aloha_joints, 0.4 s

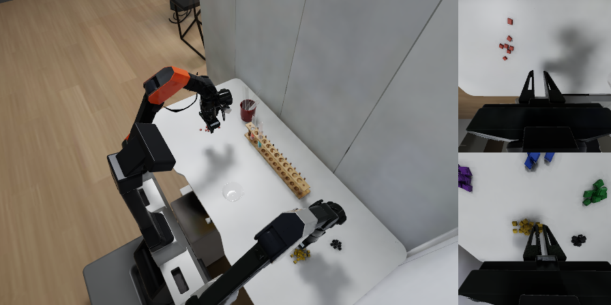R joints -1 136 -105 54 3 -91, 418 -306 39, -1 -1 -100, 100 6 -1, 7. L joints -7 118 -84 52 0 -8, 340 295 96, 0 1 -100, 5 -100 0, 18. Camera 42 -425 1025, 27 50 -82, 87 -49 -1
[-0.124, 2.051, -1.458, 0.902, 0.001, -0.143, 0.19, -0.022, 2.381, -1.834, 0.945, 0.047, -1.591, 0.07]

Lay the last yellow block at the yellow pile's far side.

[-0.124, 2.051, -1.458, 0.902, 0.001, -0.143, 0.19, -0.019, 2.398, -1.799, 0.889, 0.048, -1.585, 0.02]
